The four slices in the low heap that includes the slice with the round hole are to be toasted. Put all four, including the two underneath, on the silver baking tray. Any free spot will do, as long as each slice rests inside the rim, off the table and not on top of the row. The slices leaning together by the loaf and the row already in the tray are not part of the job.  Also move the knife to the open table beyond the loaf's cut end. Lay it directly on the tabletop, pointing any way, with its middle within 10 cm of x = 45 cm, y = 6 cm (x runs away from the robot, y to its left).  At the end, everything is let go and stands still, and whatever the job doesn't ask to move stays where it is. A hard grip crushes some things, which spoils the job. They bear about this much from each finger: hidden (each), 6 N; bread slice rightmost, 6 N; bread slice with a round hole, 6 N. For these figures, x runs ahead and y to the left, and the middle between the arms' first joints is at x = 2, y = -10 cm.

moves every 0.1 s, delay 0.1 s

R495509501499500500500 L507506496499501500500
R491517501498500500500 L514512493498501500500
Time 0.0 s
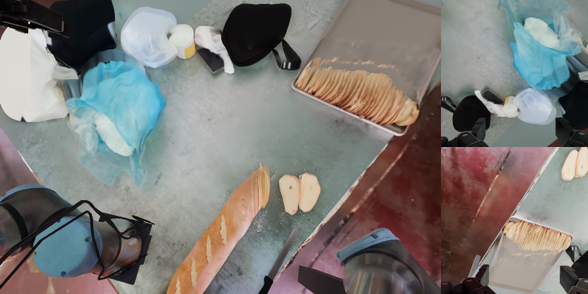C568 R620585302508589545403497523087 L412582348509588547402499521087

R480537502496499501500 L529526485496503501500
R471554503494499501500 L542537478494504501500
R461572505492499501500 L556550470492506502500
R453586506490498501500 L566558464491507502500
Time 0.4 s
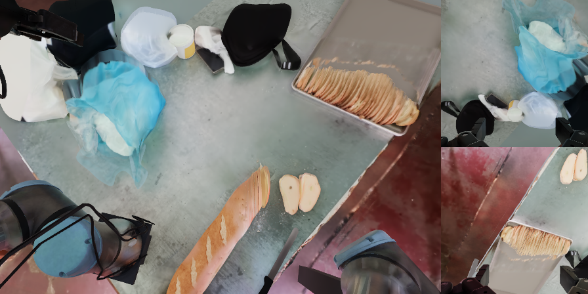C568 R616592303507590542403497522087 L418587345509589544403499523087

R448594506489498501500 L572564461490508503500
R445600506488498501500 L576568458489508503500
R444603506488498501500 L577570456489509503500
R443604506488498501500 L578570455489509503500
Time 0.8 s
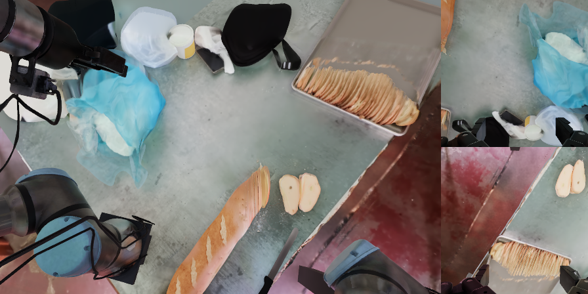C568 R604614304505594534402498521087 L435601337510593536404500529087

R443604505488498501500 L577571452489509503500
R443605505488498501500 L576571449489509502500
R443605505488498501500 L574570445489509502500
R443605505488498501500 L572570442488509502500
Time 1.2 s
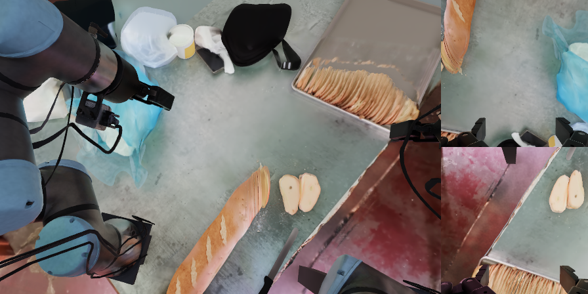C568 R590639306504597525402499519087 L454618326511596526407501536087

R442604505488498502500 L569569437488509503500
R442604504488498502500 L566569434488509503500
R442604504488498502500 L562568430490508503500
R442605504488498501500 L560567427491506502500
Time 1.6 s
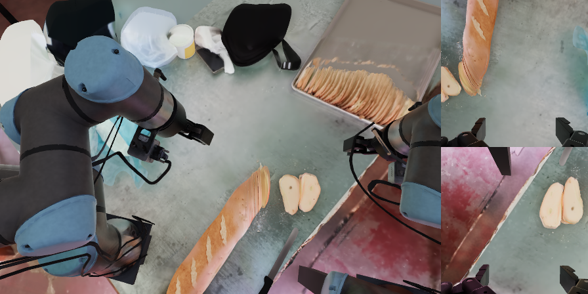C568 R577664307502599515402499518087 L472635312511598516410503543087

R445600504489498501500 L556566423493505502500
R448596504489499501500 L553565420494505501500
R457580503491499501500 L549564417494504501500
R465564503493499501500 L546562414494504501500
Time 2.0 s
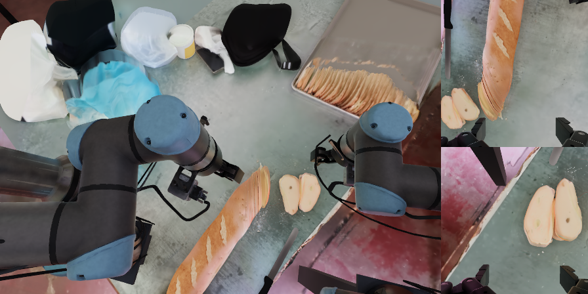C568 R563688308500600505401500516087 L486651294510599509412504547087

R477543502495499500500 L542561411495504501500
R486526501 L539559409495504502500
R492514501 L536558407495504502500
R496507501 L533557405495504502500
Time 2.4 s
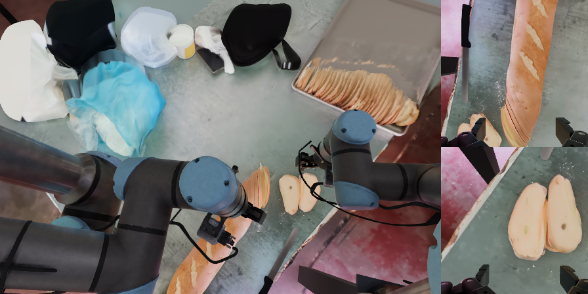C568 R557700309500600500401500516087 L497665274509599504413506549087

R498503501 L532556404495504501500
R499502502 L531556403495504501500
R500501502 L529553408495503501500
L528550412495503501500
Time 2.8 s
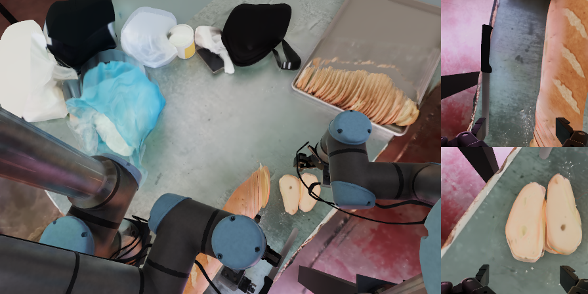C568 R556701309500600499401500515087 L506679251508600500415507552087

L523542426496503501500
L519534440497502501500
L512523459
L508515475
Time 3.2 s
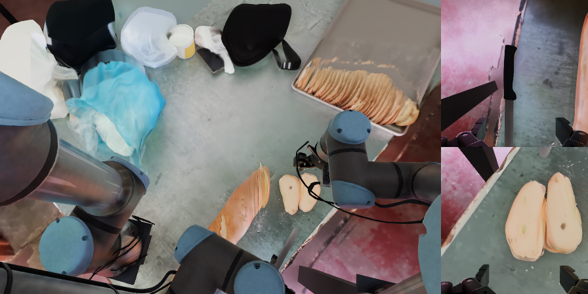C568 R556701309500600499401500515087 L512689233507600496416508554087

L504508486
L502504493
L501502496
L501501498
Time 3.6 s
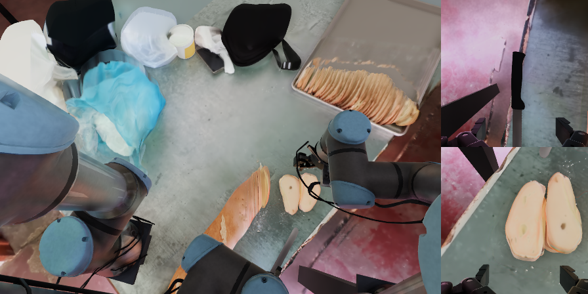C568 R556701309500600499401500515087 L513692229507600496416508554087

hold
hold
hold
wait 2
R500511501 L496506494500501500460
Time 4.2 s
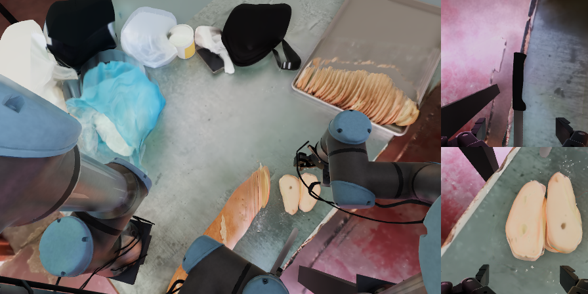C568 R556701309500600500401500515087 L513692228507600495416508554087

R500522503 L493512488500502500460
R501537505 L492525484500502500460
R501548507 L491535482
R501548507 L494545486500502500467
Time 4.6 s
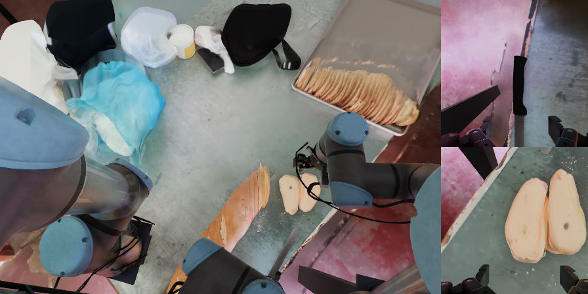C568 R556706309500600499401500515087 L512694226507600495417508555065

R501545505 L497552490500501500482
R500534499 L500551494500501500493
R500525493 L501548496500500500493
R501516488501501500500 L501541498
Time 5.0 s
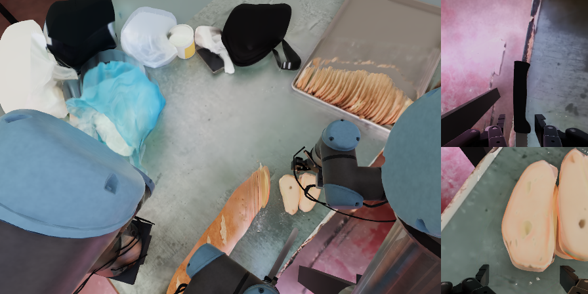C568 R557716310500600499401500515087 L512706223507600495417509556040

R503509485501502500500 L501535498
R507505485500504500500 L501524499
R511503486500506500500 L501515499
R512502487500507500500 L500508500
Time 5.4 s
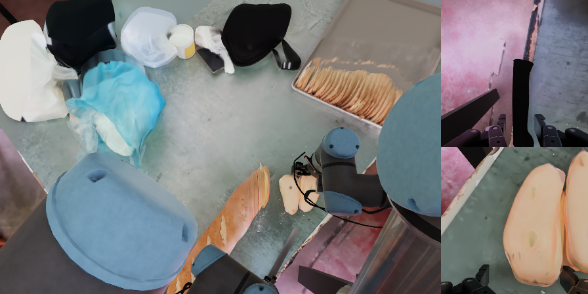C568 R557719308500600500401500516087 L512714222507600495417509556040

R513501488500508500500 L500504500
R511501489500509500500 L500502500500500500460
R510500490500510500500 L500501500500500500460
R509500491501511500500 L500501500500500500460
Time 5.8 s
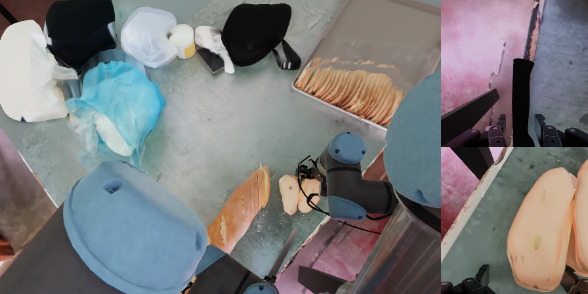C568 R560719304500600499402500522087 L512716222507600495417509556040

R509500491501511500500
R508500491501511500500 L500500500500500500474
R508500491501511500500 L500499500500500500478
R508500491500511500500 L499490501500500500479
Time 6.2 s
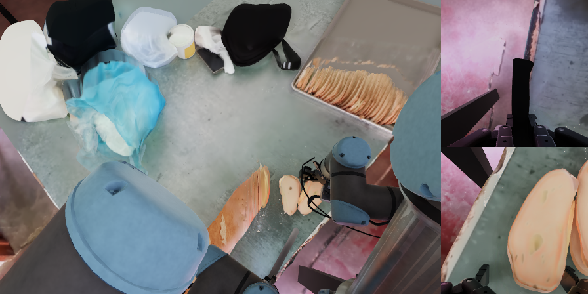C568 R562719302500600500405500531087 L512716222507600495417509556021

R508500491500511500500 L498481501500500500479
R508500491500511500500 L498473502
R507499491500511500500 L497467502
R507499491501511500500 L498473502
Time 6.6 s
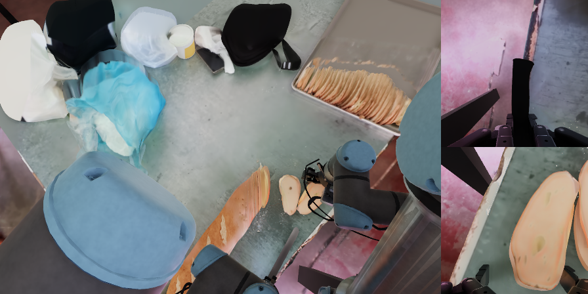C568 R564719299500600499408500540087 L512713222507600495417509556021

R506499492501511500500 L498481501
R506500493501511500500 L499489501
R505500493500511500500 L499494501
R505500494500511500500 L499497501
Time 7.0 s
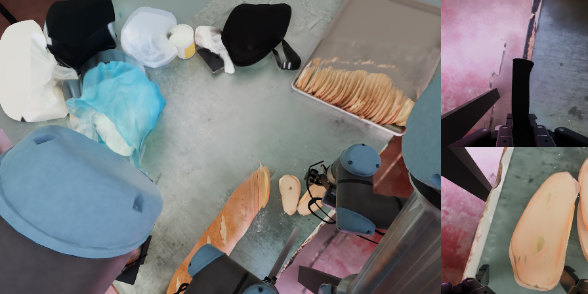C568 R566719297500600500412500548087 L512708222507600495417509556021

R505500494500511500500 L499498501
R504500496500508500500
R503500497501506500500
R500493500501504500500
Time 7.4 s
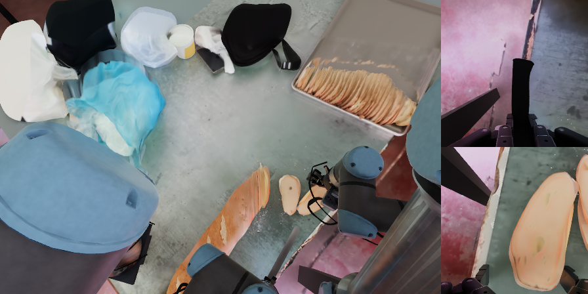C568 R567719295500600499417500555087 L511707223507600495417509556021

R497486502
R495475503500504500500
R493467502500506500500
R492464502500509500485
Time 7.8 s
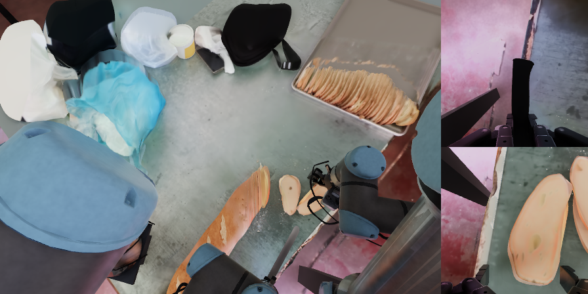C568 R567716296500600500418500558087 L511707223507600495417509556021

R492464503500511500485
R494473502500509500485
R496482502500506500490
R497490501500503500494
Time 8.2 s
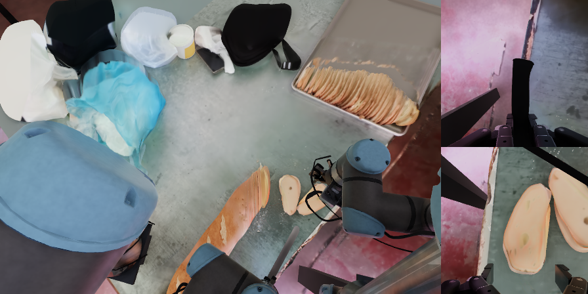C568 R565708296500600500423500564075 L511707223507600495417509556021

R498495501
R499498501
hold
hold
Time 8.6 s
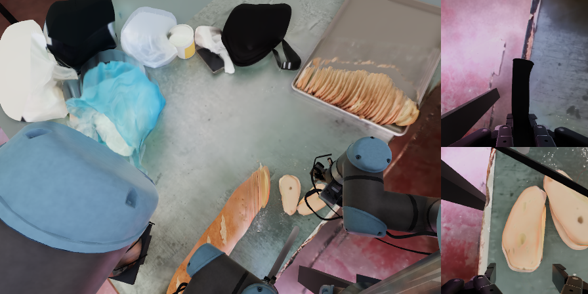C568 R565706296500600500424500565072 L511707223507600495417509556021

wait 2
R494502493500502500500 L496491503500499500490
R488504485 L492482507500498500490
R480508476500505500500 L483465517500495500490
R475512470500506500500 L474450527500492500490
R477518473500505500500 L467448547501489500490
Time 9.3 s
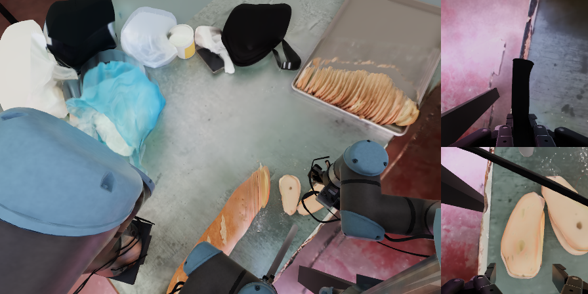C568 R562707294500600500426500567072 L510703224507600495416509554021

R481522478500504500500 L461450565501486500490
R486523483 L460464582501485500490
R488523486 L459477593500484500490
R492517490 L460488600500484500490
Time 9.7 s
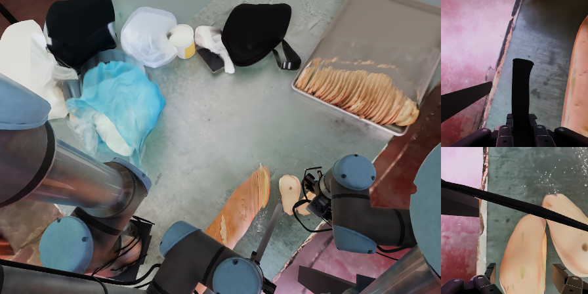C568 R557711288500600500428500569072 L501691238508600496411509545021

R495511493 L460494604500484500490
R497506496500500500482 L461498606500484500490
R499503498500500500482 L462501607500484500490
R500502499500500500482 L465503608500487500490
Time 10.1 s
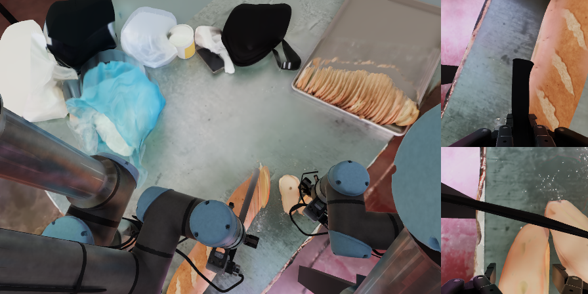C568 R556715286500600500428500570072 L492689262508600497406509533021

L468505608500489500490
R500501499500500500492 L473508609500492500490
L477510610500495500490
R502496499 L480514609
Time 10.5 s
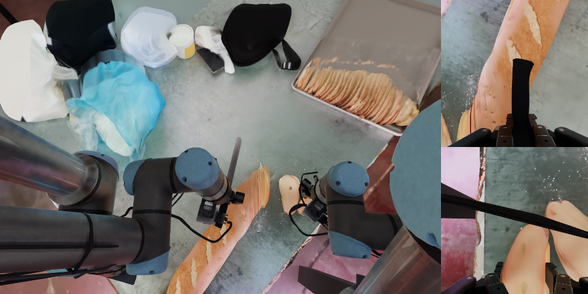C568 R556715286500600500428500570054 L485690288508600498403509524021

R504492498 L483517608
R504482498 L485524595
R504473498 L487531584
R504469499 L490541566
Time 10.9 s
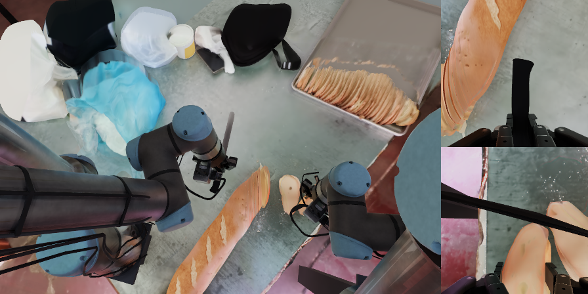C568 R556713286500600500428500570054 L481694313508600498403509522021

R503468499 L492549552
R502475500 L494552537
R501483500 L495551526
R501490500 L497544516
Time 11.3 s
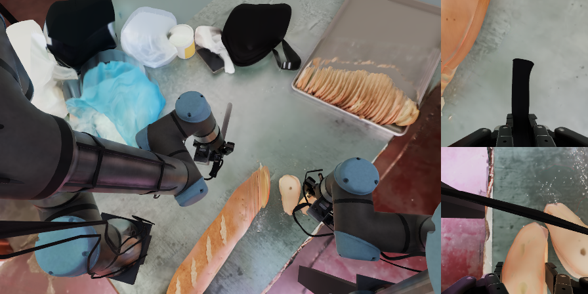C568 R557706285500600500428500570054 L479704327508600498403509522021

R501494500 L498537509
R501497501 L499525504
R501498501 L499516502
L499509501
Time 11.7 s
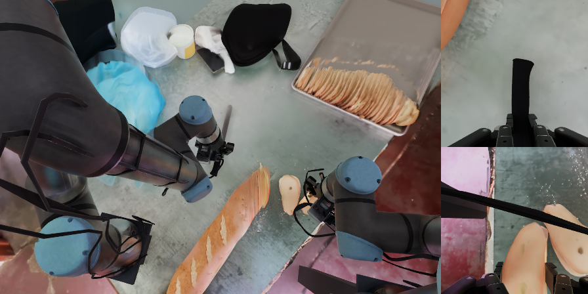C568 R557705285500600500428500570054 L478714330508600498403509522021

L499504500
L500502500
hold
hold
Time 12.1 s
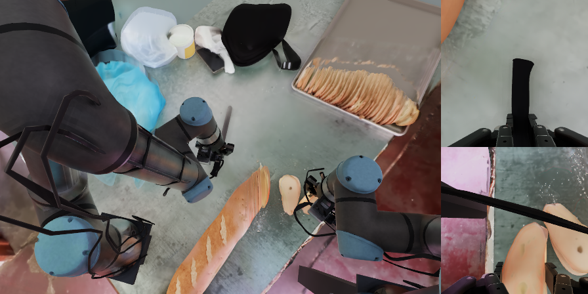C568 R557704286500600500428500570054 L478715330508600498403509522021

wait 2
R503496511500499500500 L500500500500500500527
R506492522500498500500 L500500500500500500527
R512484545500496500500 L500500500500500500527
R518476565500494500500 L500500500500500500527
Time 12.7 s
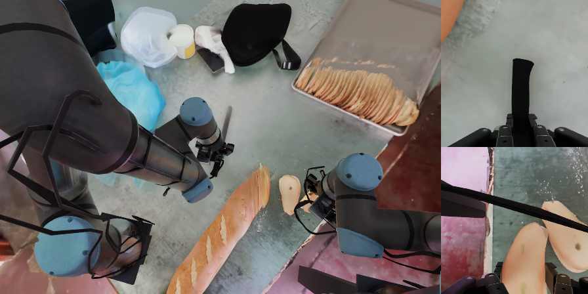C568 R558704288500600500428500569054 L478715330508600498403509522025

R524470583500492500500 L499490500500500500519
R527466595500491500500 L498481500
R530468604500489500500 L494462501
R531472608500489500500 L490446501
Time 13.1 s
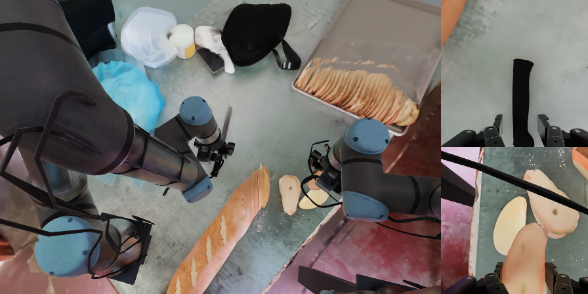C568 R562697306500600500424500565054 L478713330508600498403509522047

R532480611499488500500 L479434501
R533487612499488500500 L470428501500500502500
R533493613499487500500 L458428501501500503539
R533497614500487500500 L449430501501500504539
